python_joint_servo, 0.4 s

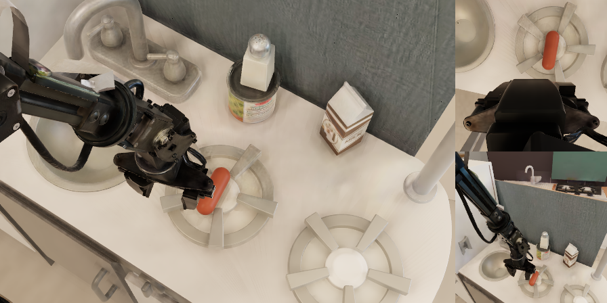R joints -6 15 49 3 23 -23, 231 -29 101, 6 -1 -100, 23 -97 2, 44. Camera 46 -211 724, 37 22 -90, 52 -86 0
arm.servo_j([-0.113, 0.256, 0.858, 0.045, 0.395, -0.397])
arm.gripper.move(0.044)

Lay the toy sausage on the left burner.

arm.servo_j([-0.049, 0.155, 0.941, 0.023, 0.402, -0.337])
